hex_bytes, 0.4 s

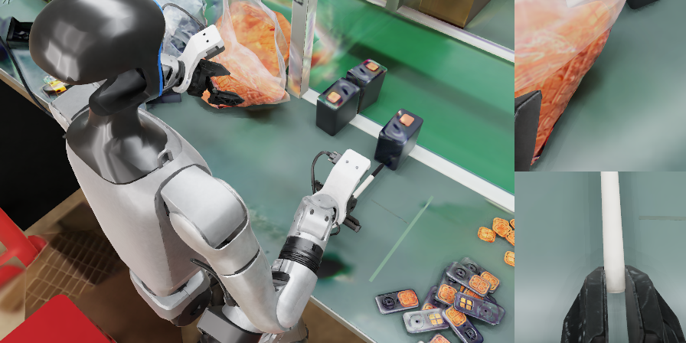R 179 786 546, 51 62 60, 76 0 -65, 10. L -51 673 748, 80 52 30, 36 -1 -93, 83. Camera 825, 0 79 62, 100 0 0

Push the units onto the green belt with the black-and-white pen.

803802805800800800FFF800800800800800800000
